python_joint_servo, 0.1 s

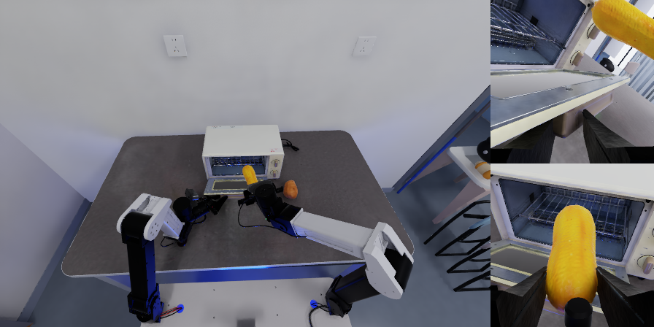R joints 44 85 52 10 26 10, 372 -47 188, 87 26 -41, 29 -96 1, 42. L joints -14 119 36 79 42 -27, 385 80 92, 54 -84 -7, -70 -50 51, 24. Camera -83 3 848, 66 -2 -75, -4 -100 0
right.servo_j([0.768, 1.481, 0.910, 0.166, 0.451, 0.175])
right.gripper.move(0.042)
left.servo_j([-0.244, 2.077, 0.621, 1.379, 0.726, -0.466])
left.gripper.move(0.024)

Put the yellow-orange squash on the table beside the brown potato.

right.servo_j([0.661, 1.180, 0.722, 0.074, 0.327, 0.117])
right.gripper.move(0.000)
left.servo_j([-0.239, 2.025, 0.646, 1.311, 0.723, -0.623])
left.gripper.move(0.014)
